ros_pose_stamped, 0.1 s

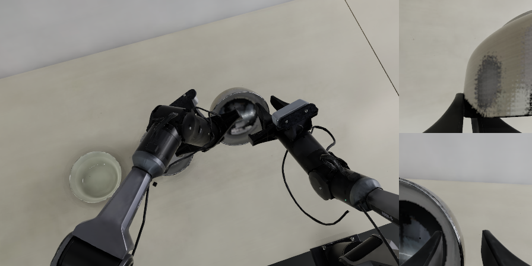R 369 -227 170, 93 16 -33, 15 -99 -5, 33. L 341 -105 127, 4 -45 -89, 12 -89 45, 6. Camera 110 16 884, 32 -10 -94, -31 -95 0
right_pose: {position: {x: 0.3688, y: -0.2272, z: 0.1702}, orientation: {x: -0.814, y: -0.048, z: -0.575, w: 0.065}}
right_gripper: {position: 0.0333}
left_pose: {position: {x: 0.3409, y: -0.1045, z: 0.1269}, orientation: {x: 0.971, y: 0.064, z: 0.007, w: 0.230}}
left_gripper: {position: 0.0061}

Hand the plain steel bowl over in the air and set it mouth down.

right_pose: {position: {x: 0.3660, y: -0.2269, z: 0.1644}, orientation: {x: -0.819, y: -0.055, z: -0.568, w: 0.061}}
right_gripper: {position: 0.0405}
left_pose: {position: {x: 0.3408, y: -0.1045, z: 0.1268}, orientation: {x: 0.971, y: 0.064, z: 0.007, w: 0.230}}
left_gripper: {position: 0.0000}
